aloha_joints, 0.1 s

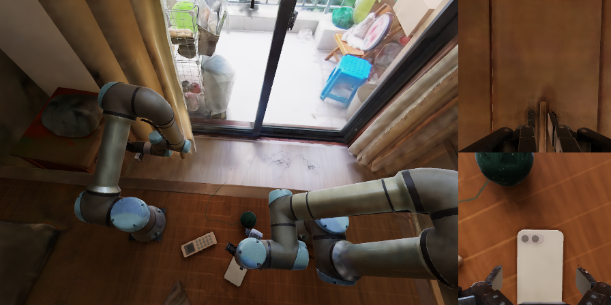R joints 179 -102 143 -131 -90 -63, -129 -51 415, 0 0 -100, -46 -89 0, 88. L joints 78 -27 109 -80 -5 -92, 476 671 228, 12 99 1, 0 -1 100, 19. Camera -163 21 1349, 47 -1 -88, 1 -100 2
[1.368, -0.467, 1.904, -1.402, -0.083, -1.599, 0.21, 3.127, -1.786, 2.495, -2.291, -1.577, -1.093, 1.00]

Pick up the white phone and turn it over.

[1.372, -0.472, 1.906, -1.399, -0.079, -1.599, 0.21, 3.127, -1.786, 2.495, -2.291, -1.577, -1.093, 1.00]
